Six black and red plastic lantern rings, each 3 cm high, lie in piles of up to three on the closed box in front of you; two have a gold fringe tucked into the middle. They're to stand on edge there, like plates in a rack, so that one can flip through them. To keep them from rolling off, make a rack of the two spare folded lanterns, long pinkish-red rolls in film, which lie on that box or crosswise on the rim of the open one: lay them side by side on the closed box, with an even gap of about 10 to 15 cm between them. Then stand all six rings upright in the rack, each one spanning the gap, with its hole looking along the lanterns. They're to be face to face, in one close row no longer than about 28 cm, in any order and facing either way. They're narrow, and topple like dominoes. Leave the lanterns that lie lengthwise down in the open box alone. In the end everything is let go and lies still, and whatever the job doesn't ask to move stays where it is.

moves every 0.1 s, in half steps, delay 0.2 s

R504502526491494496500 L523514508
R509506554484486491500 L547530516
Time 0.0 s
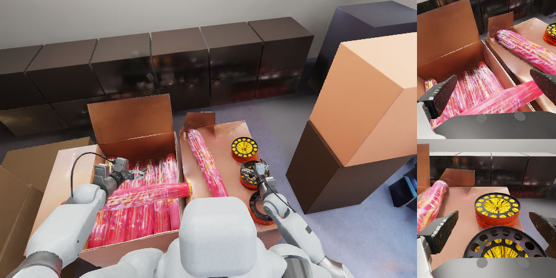C548 R549734418486530594599496516101e614745284 L413698391515553583598504480101e414608255

R525500594474478484500e564412624 L586556524490490493500
R529506615463472480500e595328659 L606570531479478489500
R545498628464472473481 L629576530472476488500
R545510628459468474481e542248660 L633574529472474488500
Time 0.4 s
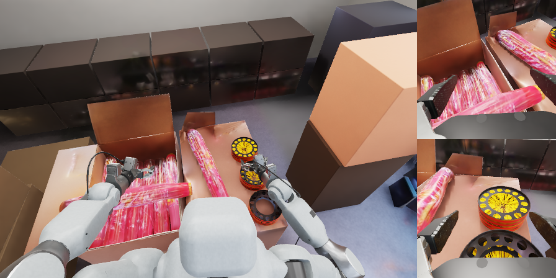C548 R550736433473549583594493534101e620732300 L424706396508557582600498492101e412606265

R551520633452466470476e497230669 L636572528474476491500e339582659
R571518648445462465486e444206689 L636568533478480490500e249690716
R593516662443462460492e389218705 L648562540481476483500e289736762
R621508674441462455500e328242722 L656564542481472479500e390740784
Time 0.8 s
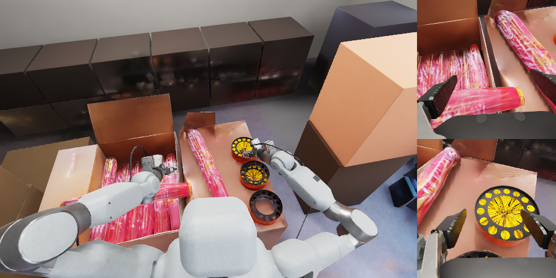C548 R544740447462566565584494554076e624703326 L445720402497570571599495510101e403613293

R646486670453472453500e310284697 L658572542478466480500e479714774
R659462656465482454500e300336664 L664584543475464478500e544690755
R640440620481492463500e346382610 L665592541475470478500e588656715
R605434580493498475500e397422562 L656592537478478480500e608620662
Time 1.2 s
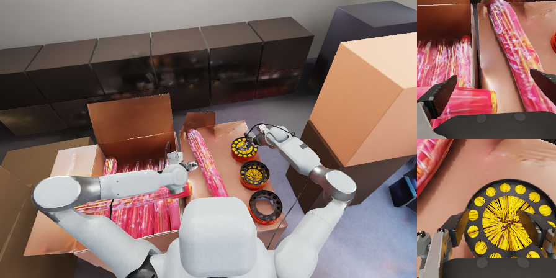C548 R546751465460584536569502572074e608682350 L466730410490576565596490526101e390639329

R568446549504504486500 L605568530488488488500
R530486515502504494500 L555544528495494496500
R504504500 L523522517e522536525
L508508506e503528512
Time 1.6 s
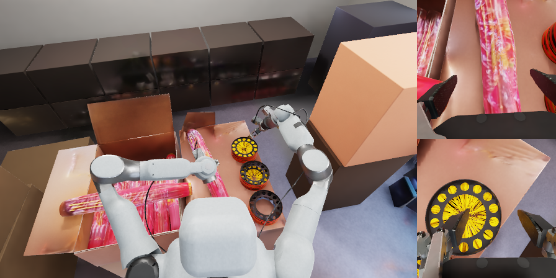C548 R559742475469589534569496573074e594671360 L488744416491583555592485537101e404657354

L504502500
hold
hold
hold
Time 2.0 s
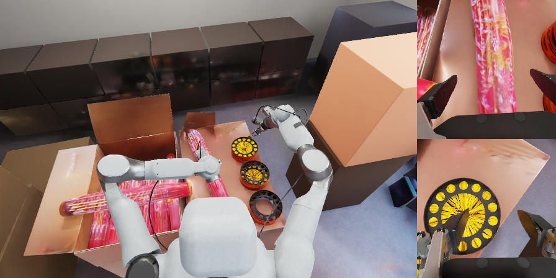C548 R559743475469589534569496573074e594671360 L490746417491583555592485537101e406662357

hold
L502516512
L505534524
L506560537e513558521
L505574544e514570523
L505578539
L503568538
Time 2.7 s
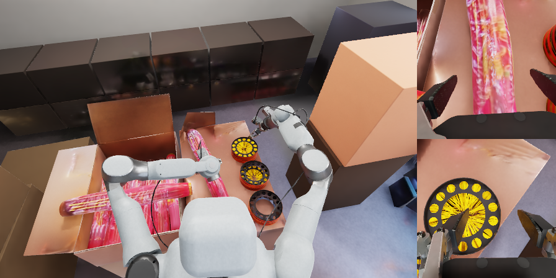C548 R559743475469589533569496573074e594671360 L490755425491582556592485537101e408668360

L496562533
L496558529e506554507
L496548524e504554506
L500544520
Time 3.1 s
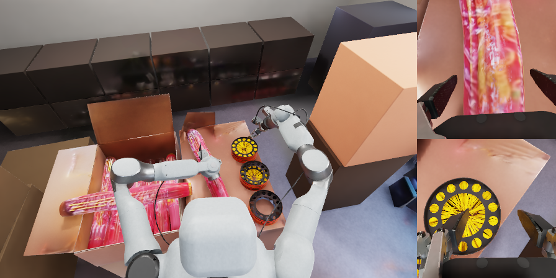C548 R559743475469589533569496573074e594671360 L490766432491582556592485537101e410677362

L503522512500500500460
L503508503500502500460
L503502499500502500460
L504500500500502500460e498510499
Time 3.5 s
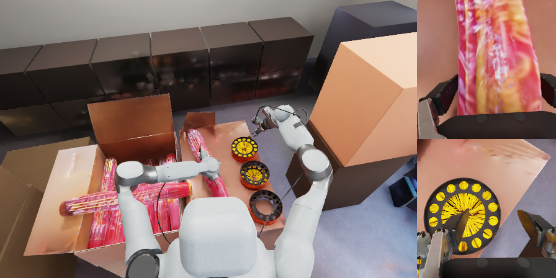C548 R559743475469589533569496573074e594671360 L490772434490583555591486538082e411683363

L504500500500502500460e498510499
L503502499500500500460
hold
hold
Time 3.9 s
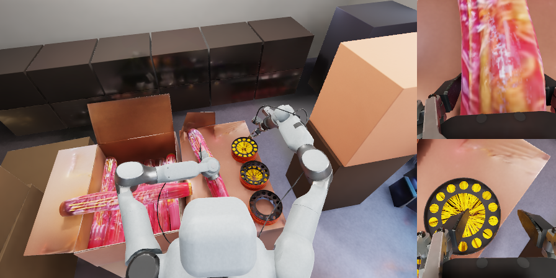C548 R559743475469589533569496573074e594671360 L490772434491583555592486537082e411683363

L503486499
L503470499
L522460501
L543458506
L577462503501512498490
L597464503501522498490
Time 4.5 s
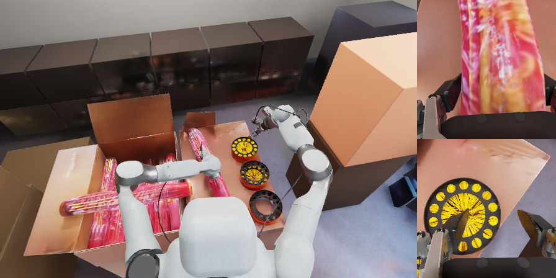C548 R559743475469589533569496573074e594671360 L494767434491583555592486537082e413682364

L589462506501524498490
L572464505501524498490
L538482508503514499490e511516505
L517500505e506528502
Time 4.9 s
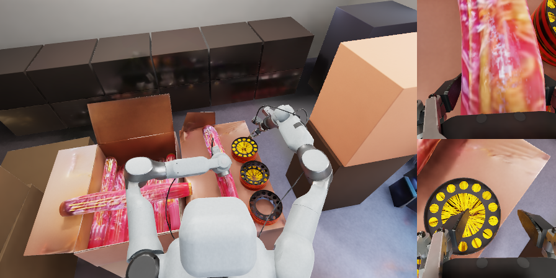C548 R559743475469589533569496573074e594671360 L511762433500584554597486521082e421681366

L504508500
hold
L502490505
L502492505
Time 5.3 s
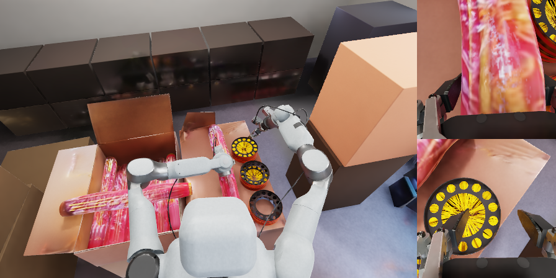C548 R559743475469589533569496573074e594671360 L513763433502584555597485519082e422683367

L501494503
hold
hold
hold
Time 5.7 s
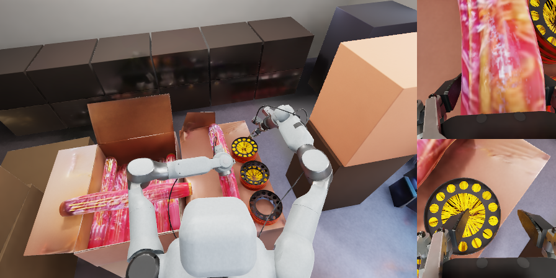C548 R559743475469589533569496573074e594671360 L513762433502583555597485519082e423684367

L510518502
L520538504
L518550499
L505548498
L500528500497500501519
L498514499497500501519
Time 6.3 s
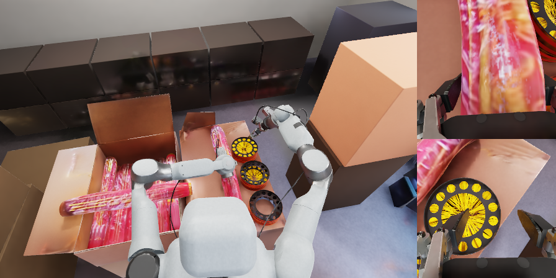C548 R559743475469589533569496573074e594671360 L517769434502583556597485519082e425686368

L500504500500500500517
L499506497500500500507
L499506497
L497506497
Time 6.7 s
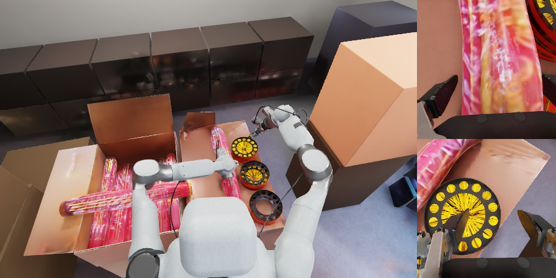C548 R559743475469589533569496573074e594671360 L517770434502583556597485519100e425687368

L499506497
L499504497
hold
hold
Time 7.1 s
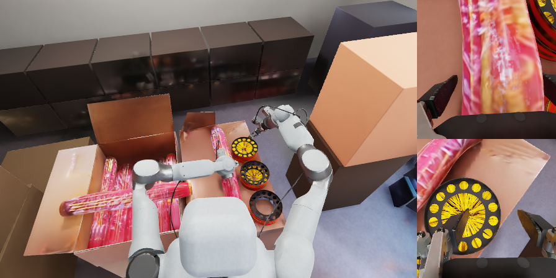C548 R559743475469589533569496573074e594671360 L516770434502583555597485519100e425687368

hold
L497478486
L497454472
L497430466
L499422462
L486430466
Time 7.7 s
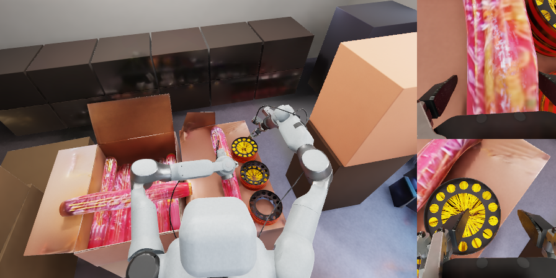C548 R559743475469589533569496573074e594671360 L516764429501584555597486519100e423684367

L476440470500504500500
L433448469496518509500
L400448463490534518500
L376452464489540521500
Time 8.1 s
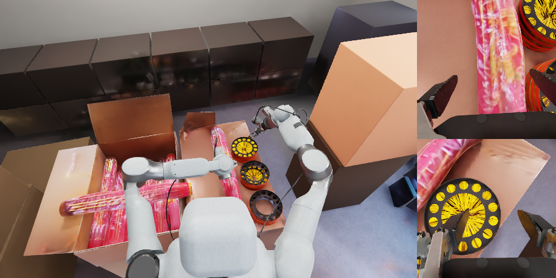C548 R559743475469589533569496573074e594671360 L509753421502585553598489514100e414677363

L374456463488544523500
L368464462487546525500e406430420
L367470464487546525500e419424415
L361472464486544527500
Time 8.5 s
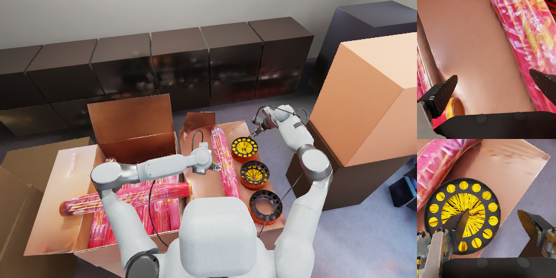C548 R559743475469589533569496573074e594671360 L485747412504591542598505481100e397664351

L361476464486544527500
L326472459487548536500e669178342
L274468452484552543500e686232338
L242462441480554546500e628314351
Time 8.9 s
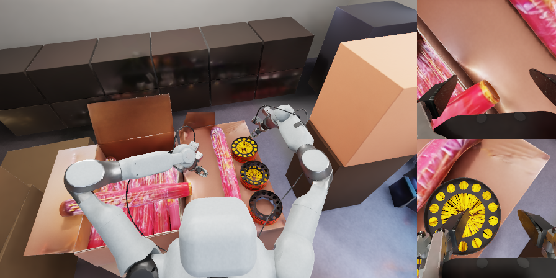C548 R559743475469589533569496573074e594671360 L473746406506593535587513452100e398637335

L228458428477558549500e580374367
L232462419473558547500e549418388
L257472417474554545500e537444416
L290484422477550538500e532462442
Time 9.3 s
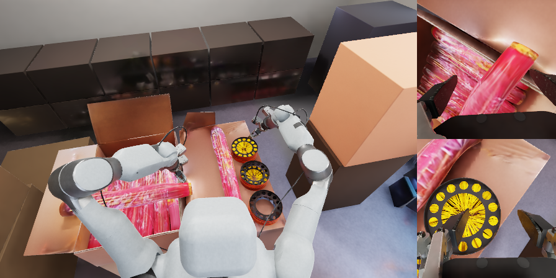C548 R559743475469589533569496573074e594671360 L440743398496596527561524424100e413612319

L329494437482542531500
L358502450487536525500
L374508454488532519500
L404514465493518510500
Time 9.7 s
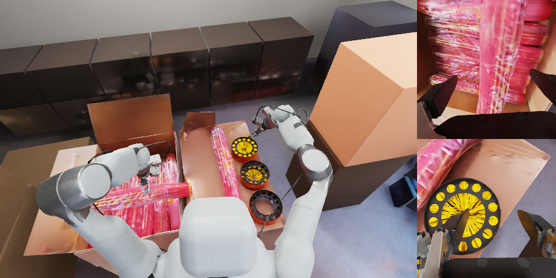C548 R559743475469589533569496573074e594671360 L403741385480596519524523406100e416607310

L430516476498504506500
L467510490
L488502497
L498498504
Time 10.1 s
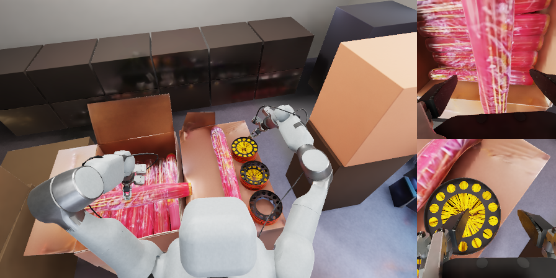C548 R559743475469589533569496573074e594671360 L388744379476596517516521403100e414607308

L498498504
L498498504
L498498504
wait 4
L495520502
L488540503
L481568498
L477582499
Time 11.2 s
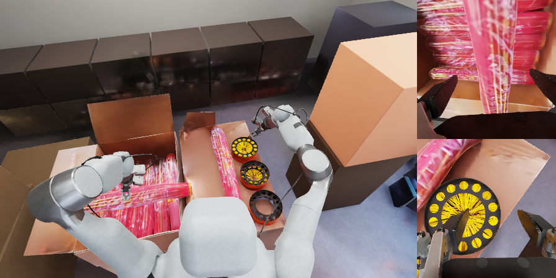C548 R559743475469589533569496573074e594671360 L387747381476596518515522404100e411609311

L477584499
L478576501
L481566503
L483560504
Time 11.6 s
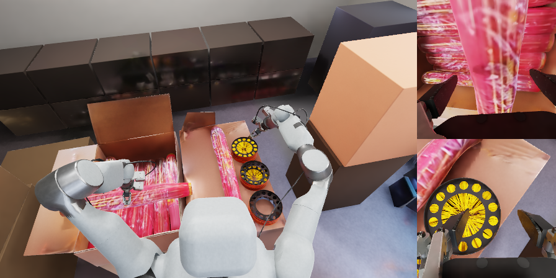C548 R559743475469589533569496573074e594671360 L382762382476596518516522404100e406616319

L488550503
L488544503
L495526502498500499460
L500510500498500499460
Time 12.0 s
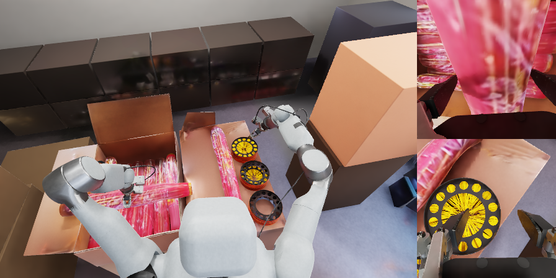C548 R559743475469589533569496573074e594671360 L379772383476596517516522404100e403622326

L504502502500502500460
L503500503500502500460
L503500503500502500460
L504500502500502500460
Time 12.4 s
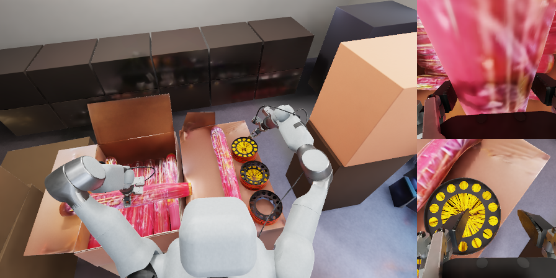C548 R559743475469589533569496573074e594671360 L379774383476596517516521403083e402623327

hold
hold
L504482502500506500490
L507464503500510500490
L527462514500526500490
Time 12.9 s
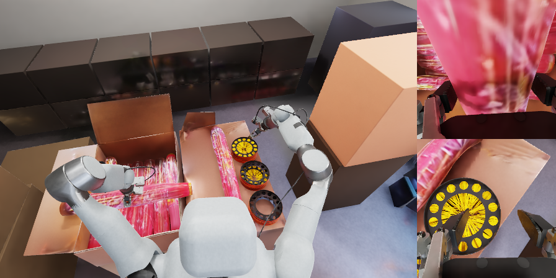C548 R559743475469589533569496573074e594671360 L380773383477596517514521403083e403622327

L545474526500540500490
L569484532500548500490
L579486539502550501490
L591486542500550500490
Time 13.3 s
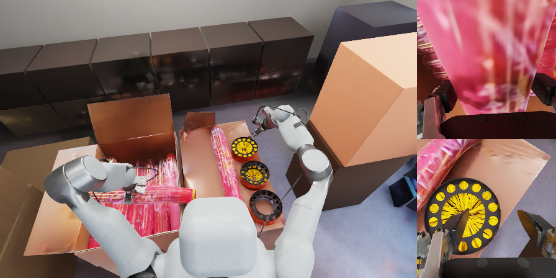C548 R559743475469589533569496573074e594671360 L388768387482596522489520403083e407619325

L596488544500550500490
L601490548500552500490
L606492548500550500490
L609490551500550500490
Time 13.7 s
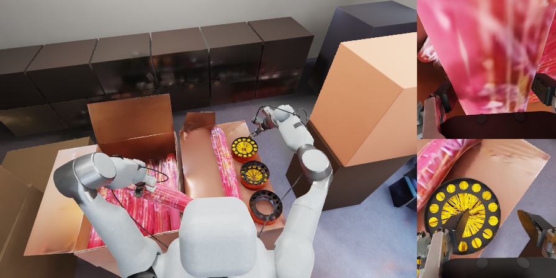C548 R559743475469589533569496573074e594671360 L406766395492596527454520413083e413617328

L611488555500552500490
L614488558501550498490
L618488560503550499490
L620490561502550501490e512522533
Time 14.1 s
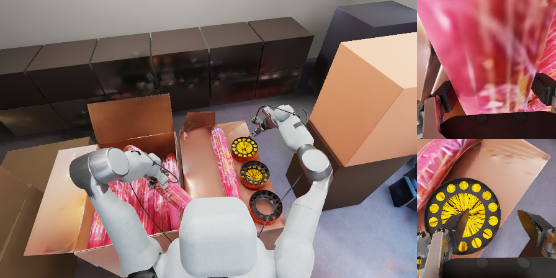C548 R559743475469589533569496573074e594671360 L428764405503596527426520435083e420618334

L622490560502550501490e506530537
L619492558502548496490
L611496555501548498490
L574506541502534501490
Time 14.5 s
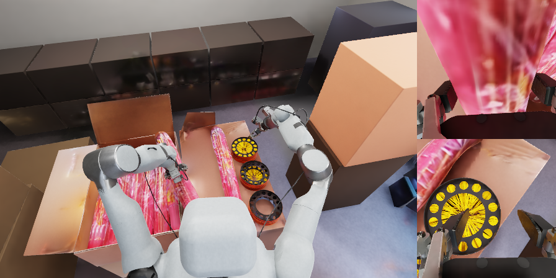C548 R559743475469589533569496573074e594671360 L451763416513596524408521466083e423623340

L543514527503522499490e477538527
L512512512500510500490e463528515
L507502505
L505494504
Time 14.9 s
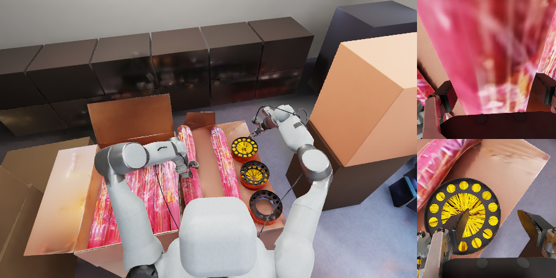C548 R559743475469589533569496573074e594671360 L461766421517596522404521484083e425627346

L498496504
L498496504
L498496504
L498496504
L498496504
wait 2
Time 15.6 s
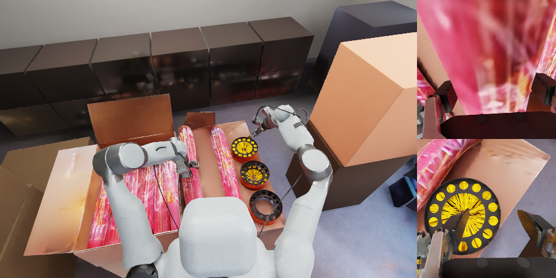C548 R559743475469589533569496573074e594671360 L462765421517596522404521484083e423629346

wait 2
L500520500
L500542500
L500550496
L498544495e476536520
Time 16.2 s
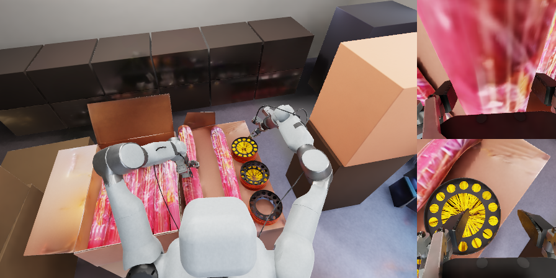C548 R559743475469589533569496573074e594671360 L462768422518596523404522484083e422631347

L498524499499500502518e469530511
L503510497501500498518
L507502499501502498516
L501506494498500499506
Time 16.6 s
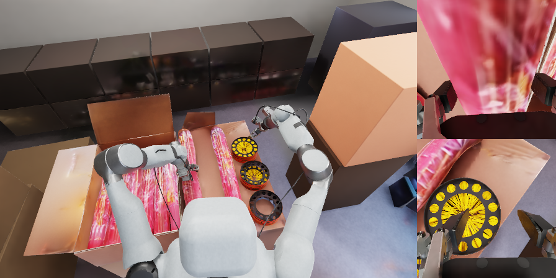C548 R559743475469589533569496573074e594671360 L462773423517596523404521484094e420635350

L501506494
L500506496
L500506496
L499504497
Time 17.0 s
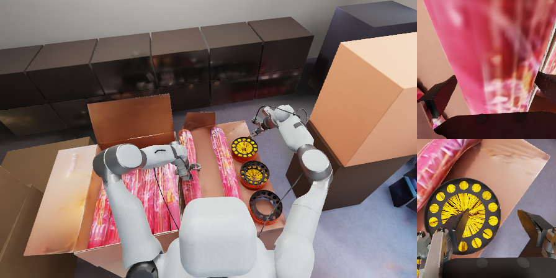C548 R559743475469589533569496573074e594671360 L462773422517596523404521484100e419635350

hold
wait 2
L497476492
L494448484
L490424483
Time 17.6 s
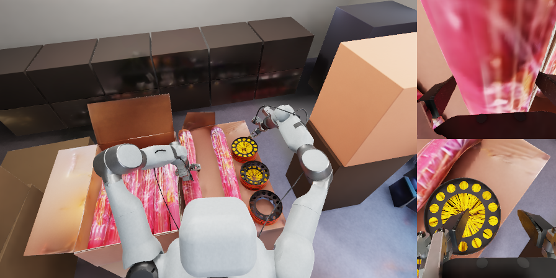C548 R559743475469589533569496573074e594671360 L462773421517596522404521484100e418634348

L489416480
R502520501 L479408469501502498500
R502538501e491504505 L467400462502504494500
R504560500e491514507 L441406446509510480500
